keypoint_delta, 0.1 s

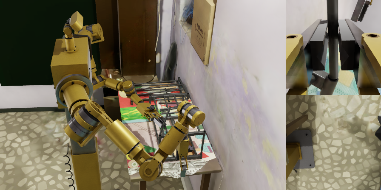R 181 1158 1060, 2 100 2, 11 2 -99, 91. L 109 1144 1375, 50 -3 -87, -83 -32 -46, 10. Camera 1426, 0 56 83, 100 0 0

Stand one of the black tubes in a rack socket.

R500500500 L501502500508504505490497496
